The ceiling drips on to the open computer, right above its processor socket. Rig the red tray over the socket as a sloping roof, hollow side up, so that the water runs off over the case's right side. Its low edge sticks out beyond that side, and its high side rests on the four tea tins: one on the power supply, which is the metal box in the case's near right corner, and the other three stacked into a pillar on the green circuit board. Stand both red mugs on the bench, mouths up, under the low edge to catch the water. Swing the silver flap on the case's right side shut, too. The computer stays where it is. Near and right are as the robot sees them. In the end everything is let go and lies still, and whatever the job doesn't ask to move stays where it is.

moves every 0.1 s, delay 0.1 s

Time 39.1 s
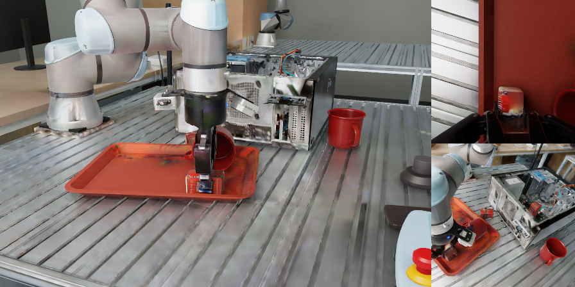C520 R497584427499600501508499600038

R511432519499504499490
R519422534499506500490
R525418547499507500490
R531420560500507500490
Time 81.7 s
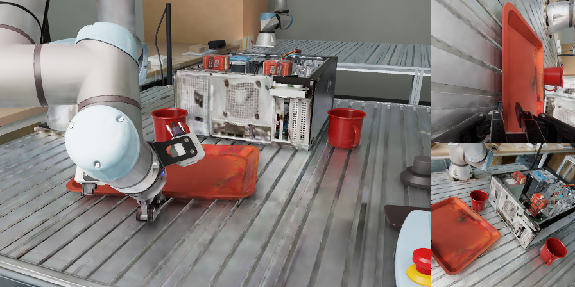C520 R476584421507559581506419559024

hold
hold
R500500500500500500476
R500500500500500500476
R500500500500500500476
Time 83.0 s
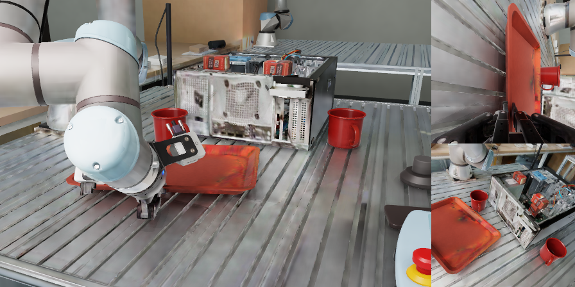C520 R476582420507556582506417556008

R499482490510500499492
R499474490512500498493
R499468490513500498493
R498463490514500498493
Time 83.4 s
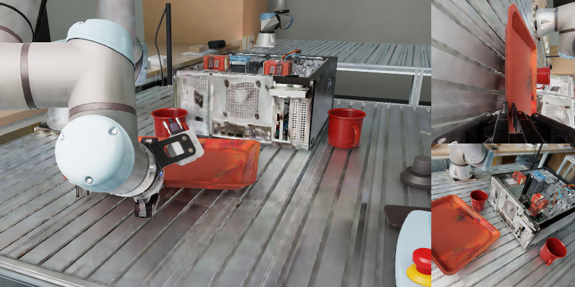C520 R476577418508549587505413549008

R498459490514500498493
R498459490514500498493
R499459491514500498493
R499470493510500499493
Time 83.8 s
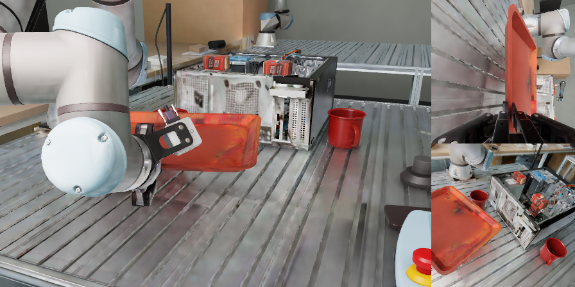C520 R475567415508538592504408538008

R499480496507500499493
R499489498504501500493
R499495499
R500498499
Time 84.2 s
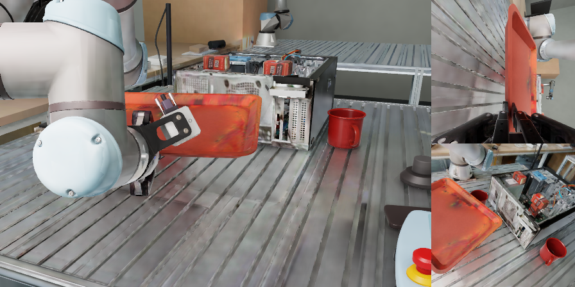C520 R475562414508533594504406533008

hold
hold
hold
hold
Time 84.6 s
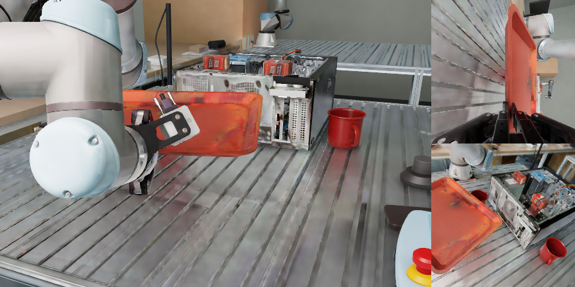C520 R475562414509533594504405532008

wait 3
R500492502
R501483504
R506472515500502499493
R511461526500504499493
R518457541500506499493
R523457552500507500493
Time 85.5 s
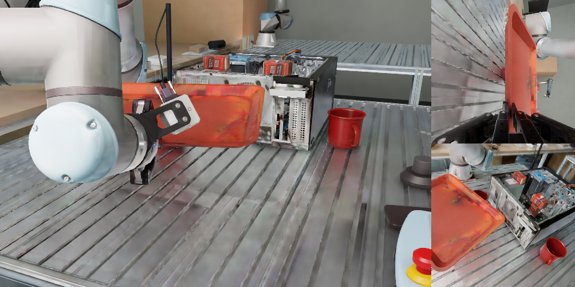C520 R477556418511532594504405532008

R526459560500507500493
R528462566500507500493
R529465569500507500493
R530467571500507500493
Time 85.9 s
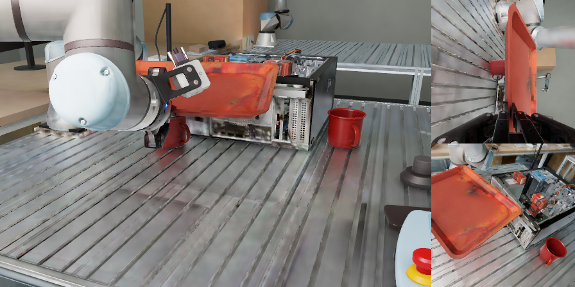C520 R483546432517532593506405531008

R530469573500508500493
R530471573500508500493
R528474575500508499493
R526476576500508499493
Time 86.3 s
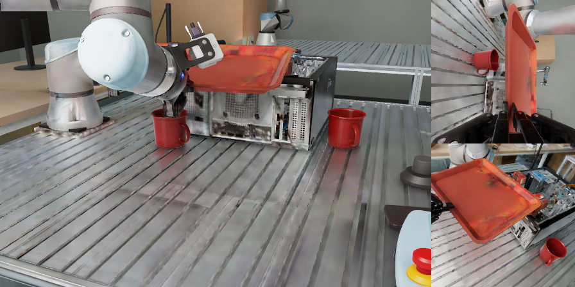C520 R490539449523532592508405531008

R523480578500507499493
R520484580500507500493
R513491581500507500493
R506497582500508500493
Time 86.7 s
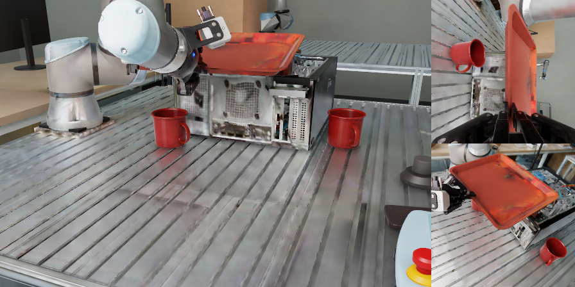C520 R496535470529531590510405530008

R497507576500507500493
R489514569500507500493
R485517556500505500493
R484518545500503500493
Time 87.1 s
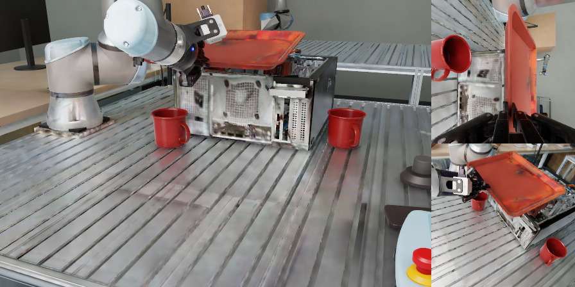C520 R494536485534531589512405529008

R488514530
R492509519
R495505510
R497502505
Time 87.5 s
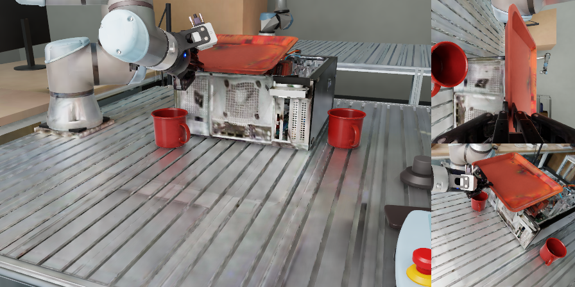C520 R492540492535531588512405528008

R498501503
hold
hold
hold
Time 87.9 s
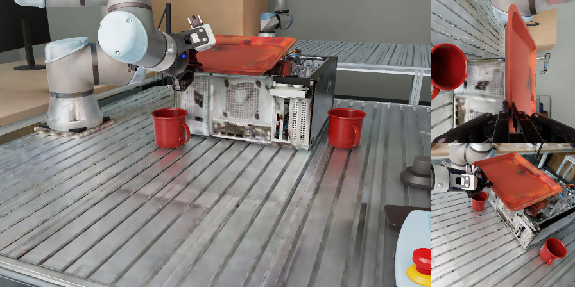C520 R491540493535531588512405529008

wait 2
R500505500
R500511501
R499513502501501499493
R499515502
R499513502
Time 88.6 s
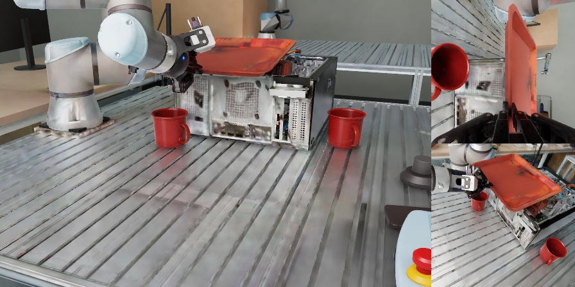C520 R491542493535531588512405529008

R500512501
R500509501
R501506500
R501504500
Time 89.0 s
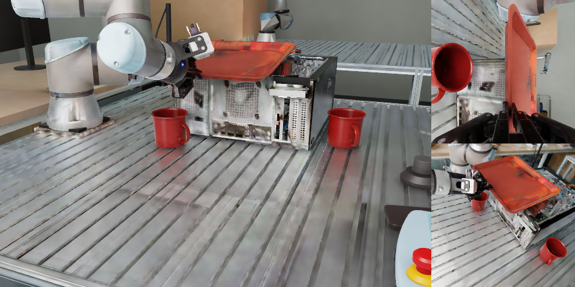C520 R491544493536531588511405528008

R501502500
hold
hold
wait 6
R499501500500500500529
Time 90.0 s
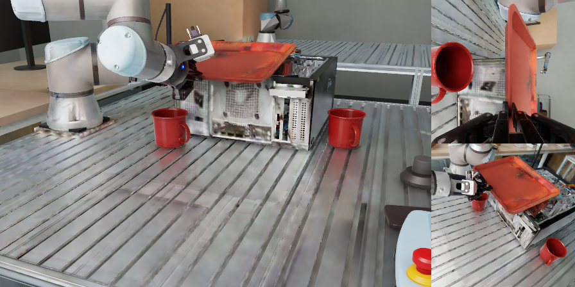C520 R491545493536530588511405528008

R499501500500500500529
R499501500500500500529
R499500500499500500529
R500500500499500500526
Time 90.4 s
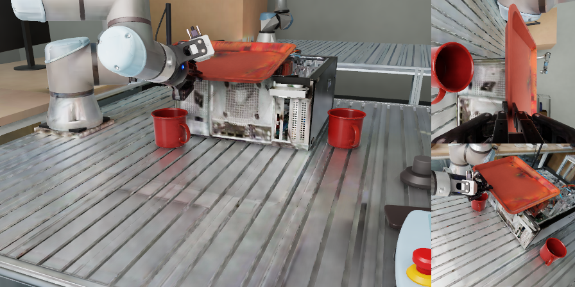C520 R491545494536530588511405528028

R500499500499500500509
R498497486
R496496473
R506496452501504507500
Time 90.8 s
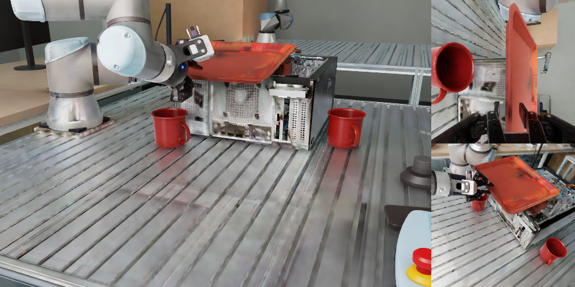C520 R491545492536531588511405529037

R515498436502508514500
R539502433503514523500
R560506435503518529500
R579509445503521533500
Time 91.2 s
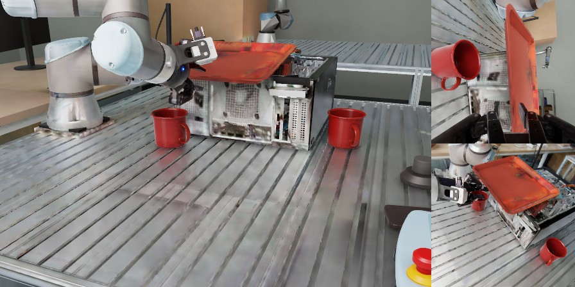C520 R498545476539536585530408525037

R592511454503522535500
R601511466503523536500
R606510475504523537500
R609508486504523537500
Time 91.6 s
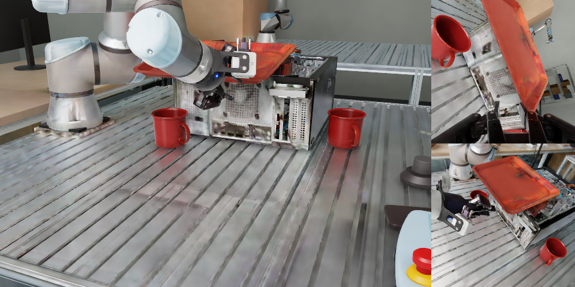C520 R517548467542545579556419517037

R611506494504523537500
R611503503504524536500
R611501510504524536500
R610501517503524536500
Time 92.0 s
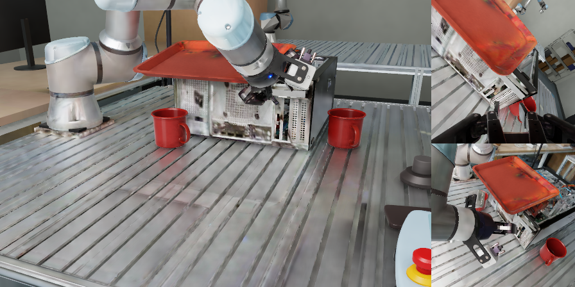C520 R543550466540556572580440501037

R609502522503524537500
R605509530503523537500
R602516536503523537500
R590527542503522535500
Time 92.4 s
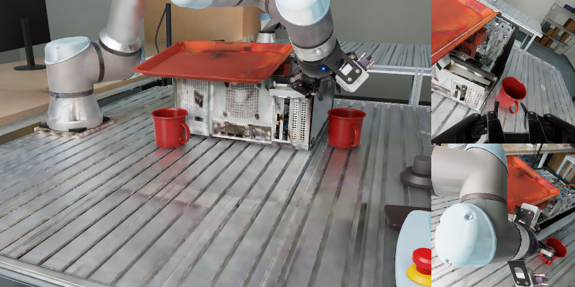C520 R572552472534567566594472481037

R579537547503522534500
R558539544503518527500
R542538539502514521500
R526528528501509513500
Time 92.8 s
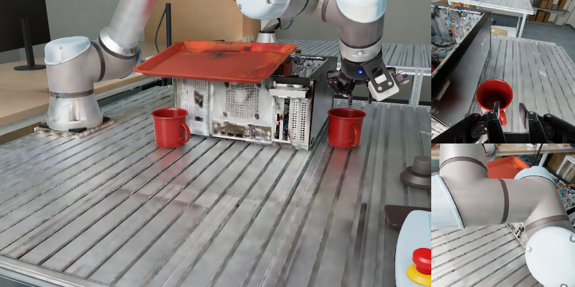C520 R586559482527573563594494467037

R515518518501505508500
R508510510500502504500
R504505505
R502503503
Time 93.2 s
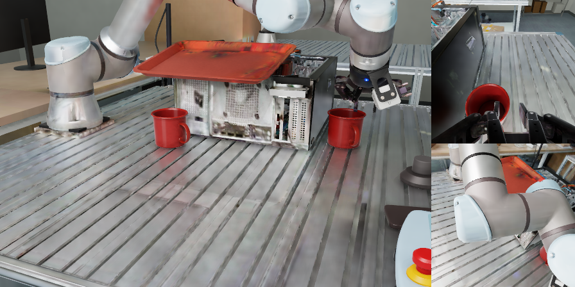C520 R589563486525574562593500463037

R502502502
R501501501
hold
hold
